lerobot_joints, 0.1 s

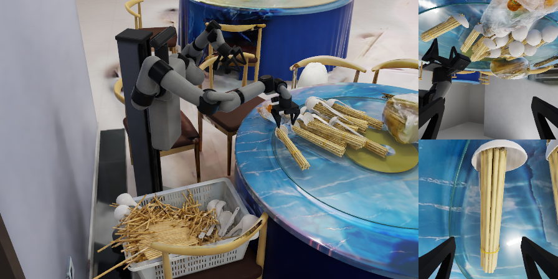R joints -64 0 -55 -74 -40 20 -95, 533 97 134, 13 -8 -99, 79 61 5, 66. L joints 40 70 119 -141 19 -69 -82, 272 253 309, 79 -2 -61, 0 100 -3, 89. Camera 767 -1506 1136, -29 77 -56, 94 35 0
{"right_j1.pos": -64.4, "right_j2.pos": -0.4, "right_j3.pos": -54.9, "right_j4.pos": -73.7, "right_j5.pos": -39.5, "right_j6.pos": 19.7, "right_j7.pos": -94.7, "right_grip.pos": 73, "left_j1.pos": 39.8, "left_j2.pos": 70.0, "left_j3.pos": 118.9, "left_j4.pos": -141.4, "left_j5.pos": 19.3, "left_j6.pos": -69.0, "left_j7.pos": -82.5, "left_grip.pos": 99}

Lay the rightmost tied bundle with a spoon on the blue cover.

{"right_j1.pos": -64.2, "right_j2.pos": -0.4, "right_j3.pos": -54.8, "right_j4.pos": -73.5, "right_j5.pos": -39.2, "right_j6.pos": 19.5, "right_j7.pos": -94.5, "right_grip.pos": 73, "left_j1.pos": 39.8, "left_j2.pos": 70.0, "left_j3.pos": 118.9, "left_j4.pos": -141.4, "left_j5.pos": 19.3, "left_j6.pos": -69.0, "left_j7.pos": -82.5, "left_grip.pos": 99}
